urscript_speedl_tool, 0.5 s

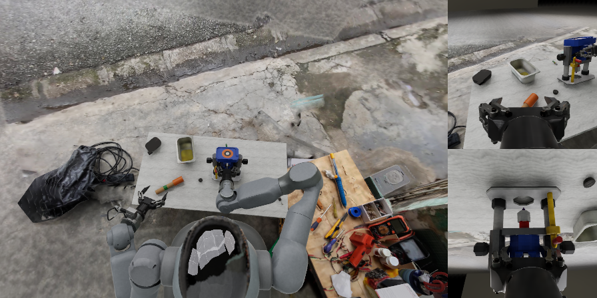R 34 1185 427, 3 57 82, -100 1 3, 66. L -315 1158 269, 29 56 78, 94 0 -35, 97. Camera 1553, 1 92 39, 100 -1 0

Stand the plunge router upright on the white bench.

speedl(in_tool([0.036, -0.003, -0.028, -0.03, 0.00, -0.02]), a=5) # right
rq_move(189) # right
speedl(in_tool([0.000, 0.000, 0.000, 0.00, 0.00, 0.00]), a=5) # left
rq_move(0) # left
